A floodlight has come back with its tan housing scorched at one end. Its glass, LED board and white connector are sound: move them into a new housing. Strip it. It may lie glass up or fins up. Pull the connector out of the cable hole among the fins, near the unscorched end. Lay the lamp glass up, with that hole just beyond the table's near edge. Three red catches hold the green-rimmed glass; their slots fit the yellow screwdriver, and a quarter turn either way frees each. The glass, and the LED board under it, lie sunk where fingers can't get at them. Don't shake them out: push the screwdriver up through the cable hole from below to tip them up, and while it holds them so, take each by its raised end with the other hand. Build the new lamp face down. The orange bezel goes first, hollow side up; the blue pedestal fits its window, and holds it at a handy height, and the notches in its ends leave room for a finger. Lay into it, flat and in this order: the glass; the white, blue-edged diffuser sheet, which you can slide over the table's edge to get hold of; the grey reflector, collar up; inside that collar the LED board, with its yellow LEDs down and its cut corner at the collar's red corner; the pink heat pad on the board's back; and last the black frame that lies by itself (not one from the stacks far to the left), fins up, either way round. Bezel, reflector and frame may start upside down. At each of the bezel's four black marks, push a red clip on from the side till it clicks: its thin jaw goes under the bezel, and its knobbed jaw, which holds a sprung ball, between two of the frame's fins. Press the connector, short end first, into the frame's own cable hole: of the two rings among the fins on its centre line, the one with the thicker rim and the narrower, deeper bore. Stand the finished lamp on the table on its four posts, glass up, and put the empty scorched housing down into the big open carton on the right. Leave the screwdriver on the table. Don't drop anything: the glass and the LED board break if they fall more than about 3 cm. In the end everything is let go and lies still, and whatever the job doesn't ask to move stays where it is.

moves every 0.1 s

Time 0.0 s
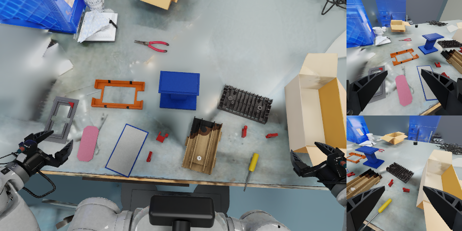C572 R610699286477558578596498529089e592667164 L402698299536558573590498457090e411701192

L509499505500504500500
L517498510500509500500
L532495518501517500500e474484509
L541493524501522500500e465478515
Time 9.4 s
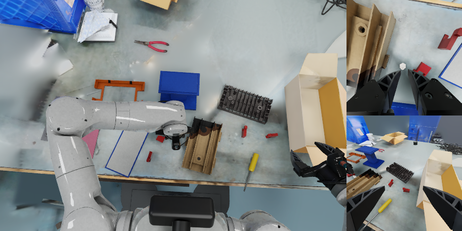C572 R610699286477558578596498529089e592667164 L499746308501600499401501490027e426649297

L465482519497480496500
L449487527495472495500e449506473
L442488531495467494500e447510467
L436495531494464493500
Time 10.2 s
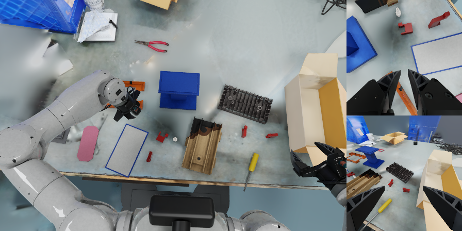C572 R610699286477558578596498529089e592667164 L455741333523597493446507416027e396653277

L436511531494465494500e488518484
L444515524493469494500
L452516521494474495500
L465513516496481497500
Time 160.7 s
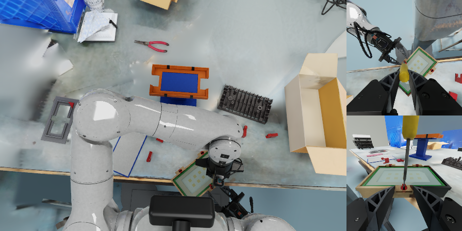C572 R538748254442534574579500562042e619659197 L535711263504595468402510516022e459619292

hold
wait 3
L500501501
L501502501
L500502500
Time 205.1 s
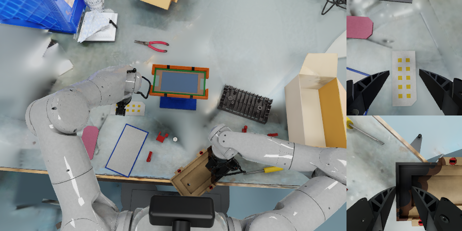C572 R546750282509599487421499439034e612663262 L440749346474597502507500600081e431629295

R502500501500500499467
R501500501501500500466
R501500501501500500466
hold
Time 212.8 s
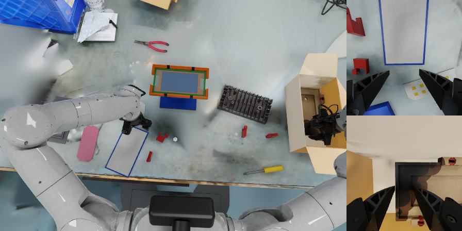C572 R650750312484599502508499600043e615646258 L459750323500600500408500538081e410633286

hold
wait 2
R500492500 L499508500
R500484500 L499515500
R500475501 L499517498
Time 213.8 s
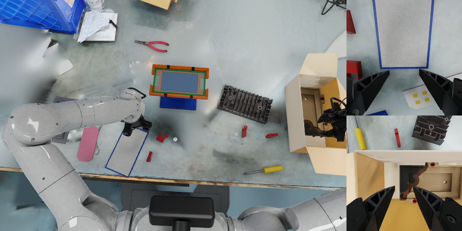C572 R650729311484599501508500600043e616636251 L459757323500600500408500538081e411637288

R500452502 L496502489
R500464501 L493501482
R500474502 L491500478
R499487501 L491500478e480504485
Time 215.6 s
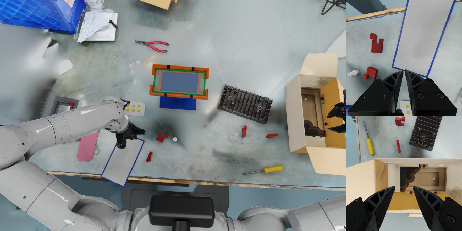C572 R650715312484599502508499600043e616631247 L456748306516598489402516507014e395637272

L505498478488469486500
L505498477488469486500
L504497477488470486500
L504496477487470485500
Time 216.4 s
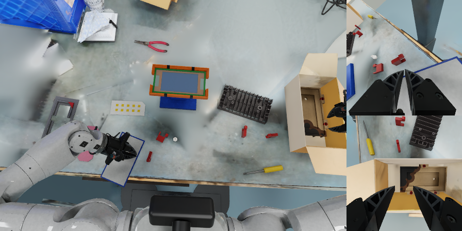C572 R650715312484599502508499600043e616631247 L460744288564576487445533423013e379655239

L503494479483473483500
L503494478482474483500
L502493478481475482500e505508459
L501493478480475481500e506501464
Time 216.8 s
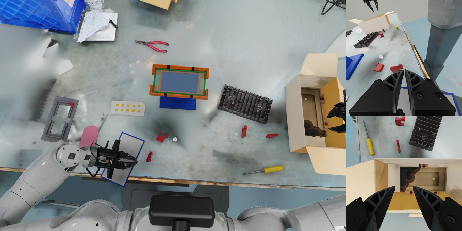C572 R650715312484599502508499600043e616631247 L461740280584555496484519403013e379661221

L499495476479476482500
L499494476479477481500
L499492477479478480500
L499491478479479480500
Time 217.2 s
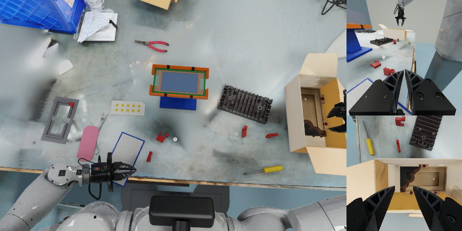C572 R650715312484599502508499600043e616631247 L461736271594531512516488402013e382661208

L498490478480479480500
L497490478479479479500e507490481
L496490478479480478500e506489485
L495490476479481479500
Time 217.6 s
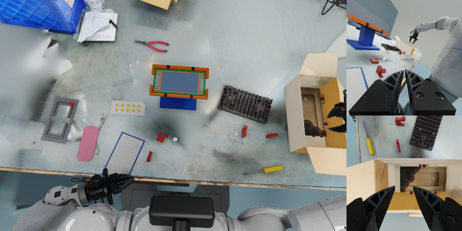C572 R650715312484599502508499600043e616631247 L461732265594512531533457416013e384659201

L493489476479481479500
L492488477479480478500
L489489476479479479500
L487490475479479479500
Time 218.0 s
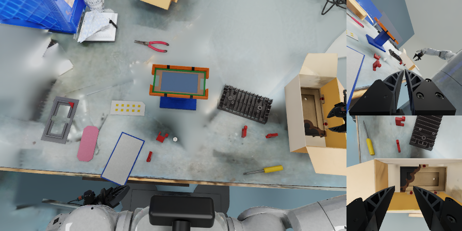C572 R650715312484599502508499600043e616631247 L456725255581496558533422448013e390655190

L482497476480478480500
L479503478481476481500
L475517484483473482500
L472528490485472483500
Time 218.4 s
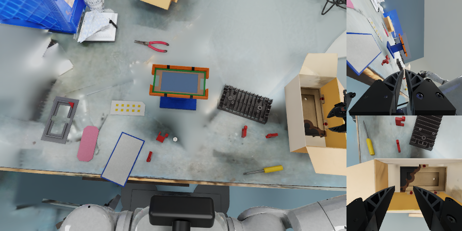C572 R650715312484599502508499600043e616631247 L448727249559496581524405478013e397653181

L472544503490471484500
L473554512493470485500
L478553518496473487500e547555480
L482548518498477490500e547551487
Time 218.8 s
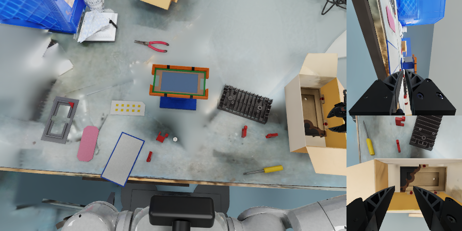C572 R650715312484599502508499600043e616631247 L437749252519500598506400499013e412671171

L486535515499483493500
L491525511500489495500
L495513505500495498500
L499505502
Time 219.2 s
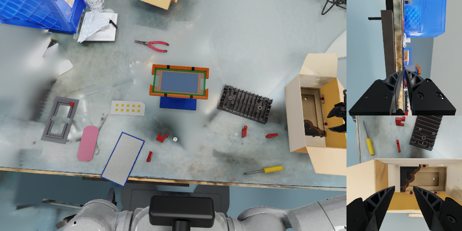C572 R650715312484599502508499600043e616631247 L434757256506500600500400500013e421681170

Le505500498
hold
hold
hold
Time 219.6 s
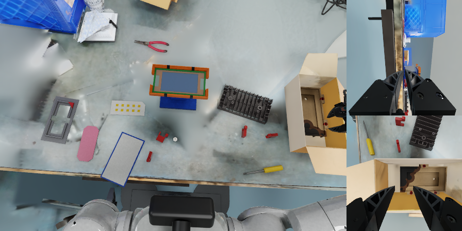C572 R650715312484599502508499600043e616631247 L434757256505500600500400500013e422682170

hold
L499500508
L499500516
L500498518
L500498515
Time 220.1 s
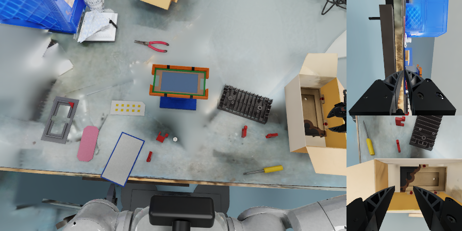C572 R650715312484599502508499600043e616631247 L434758261505501600500400501013e421682171

L499499512e505504500
L499499511e506504500
L500498507501499500487
L501498503501499500487
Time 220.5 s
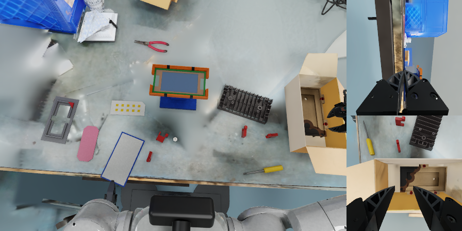C572 R650715312484599502508499600043e616631247 L434757264505500600500400500004e423683171

hold
hold
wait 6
L500494500
L499487500
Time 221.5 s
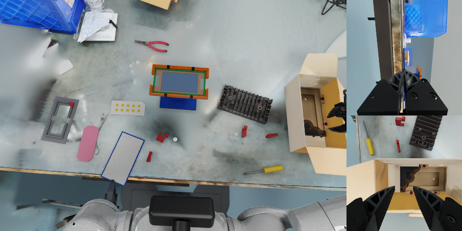C572 R650715312484599502508499600043e616631247 L434756264504500600500400500003e422682170

L498475503500502500497
L497467507500503500497
L493455518500507500497
L490449527500511500497
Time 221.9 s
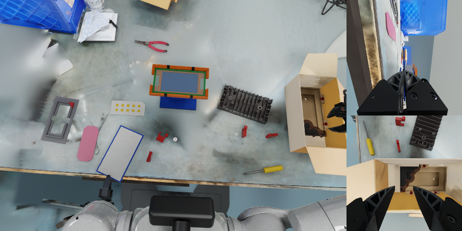C572 R650715312484599502508499600043e616631247 L432742270511500599500400500003e416672169

L490444535501514500497e469461507
L492444538500515500497e471462511
L496445542500516500497
L502448545500518500497
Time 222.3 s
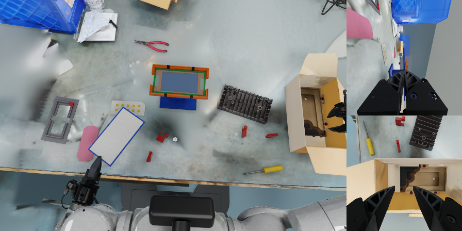C572 R650715312484599502508499600043e616631247 L429721287531500595500400500003e404659175

L508453550501519501497
L512456553501520501497
L519461557501521500497
L524466559502522500497
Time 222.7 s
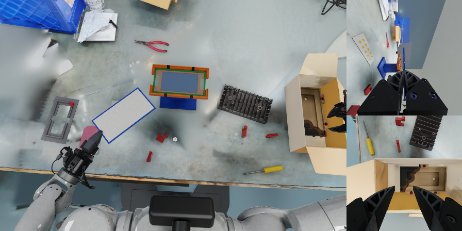C572 R650715312484599502508499600043e616631247 L435705308555501583500400501003e391656191

L529472561502523500497e457503574
L531476562502523501497e462497587
L539486559501523501497
L542493558501522500497
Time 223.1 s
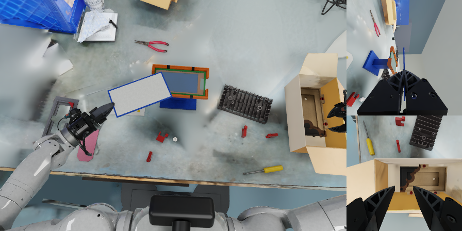C572 R650715312484599502508499600043e616631247 L447698332578500563500400500003e380657224

L547502555501522500497
L550511553500521501497
L551521546499518501497
L552528541499517501497e536517581
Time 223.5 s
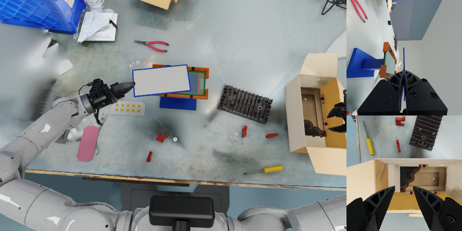C572 R650715312484599502508499600043e616631247 L466702352591500540501400499003e386655262

L546530532499514500497e538526563
L540528526499511499497
L529524516498508500497
L522514513499505500497
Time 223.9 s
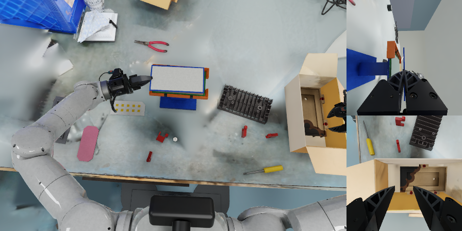C572 R650715312484599502508499600043e616631247 L479710360596500528501400499003e400663280

L511507506
L505502501
hold
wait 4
L501503500500501501497
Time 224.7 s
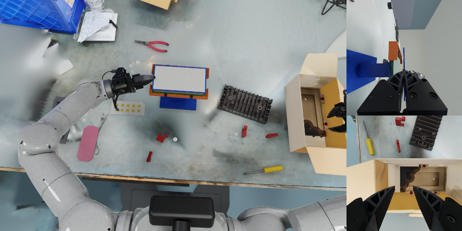C572 R650715312484599502508499600043e616631247 L481712362597501526501400500003e403664283

L500507501500501502497
L500508501
L500508500
L500508499
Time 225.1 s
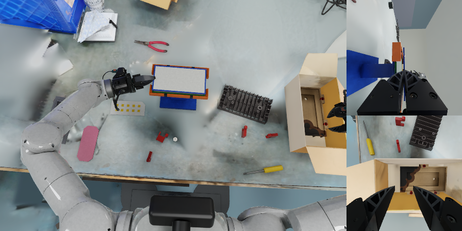C572 R650715312484599502508499600043e616631247 L481714362597502526502400500003e404665284

L500507499
L500507499
L500507499
L500505500500500501514
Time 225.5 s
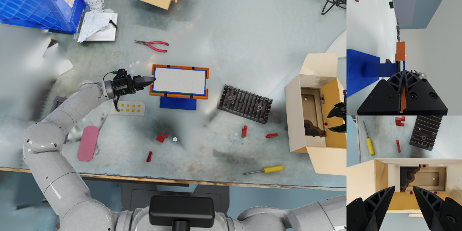C572 R650715312484599502508499600043e616631247 L481716362597502525502400500004e405667284

L500503500500500501505
hold
L500504499
L500503500
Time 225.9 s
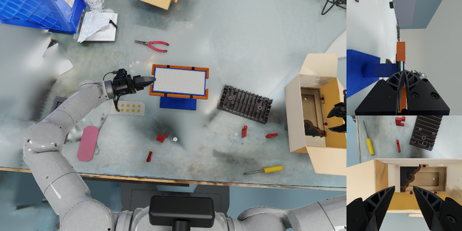C572 R650715312484599502508499600043e616631247 L481716362597502526502400500005e405667284

hold
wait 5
L495501498
L490501496
L484500495
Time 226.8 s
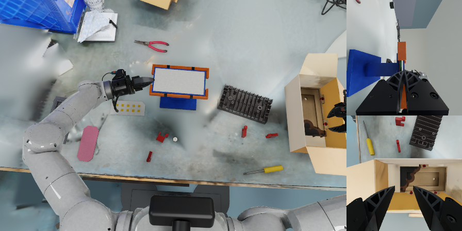C572 R650715312484599502508499600043e616631247 L479717361597503525503400500004e404666283

L481499495
L472499493500500503540
L463498491501500506540
L448504489503499515540
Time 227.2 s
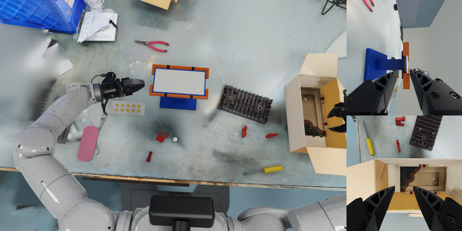C572 R650715312484599502508499600043e616631247 L467720357596511524512401499042e399664279

L439512486504500523540
L431513485504500527540
L430513485504500527525
L429512485504500527510e480487467
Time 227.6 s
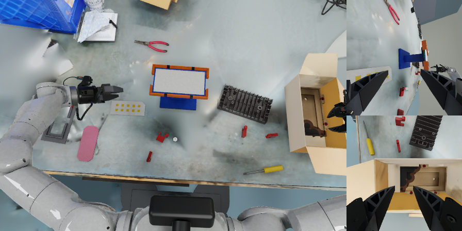C572 R650715312484599502508499600043e616631247 L440729351585547524550413493088e390656269

L430513485504501528500e482492467
L431512485505501527500
L432513484505500527500
L432514484504500528500
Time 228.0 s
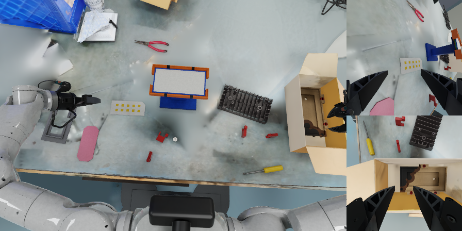C572 R650715312484599502508499600043e616631247 L411738344559577526581442488089e383653257

L433514484504501528500
L434514485504501527500
L434515484505501527500
L443513485504501524500
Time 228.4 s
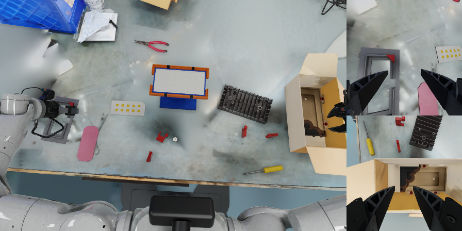C572 R650715312484599502508499600043e616631247 L385745339528591530596476483089e380653248

L452512486503500520500
L466508491502500514500
L477506493501500509500
L490502498501501504500
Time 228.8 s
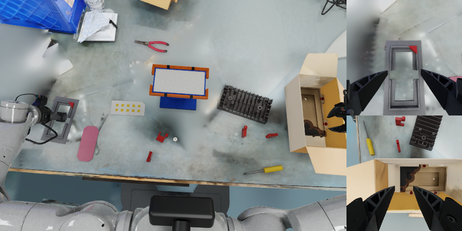C572 R650715312484599502508499600043e616631247 L369749336506594533598500482089e379654243

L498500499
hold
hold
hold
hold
